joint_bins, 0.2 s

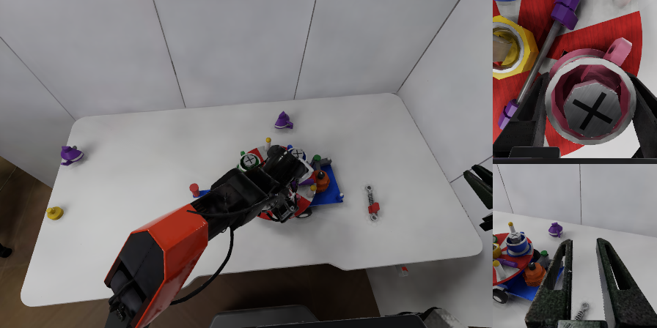R joints -52 67 -20 -56 72 11, 251 -367 290, 93 36 0, 36 -93 0, 18. L joints -50 125 -105 38 -2 7, 305 -49 106, 27 -43 -86, -85 -53 0, 57. Camera 73 61 688, 51 -5 -86, -9 -100 0

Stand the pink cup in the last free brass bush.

128 128 128 128 128 128 48 128 128 128 128 128 128 112
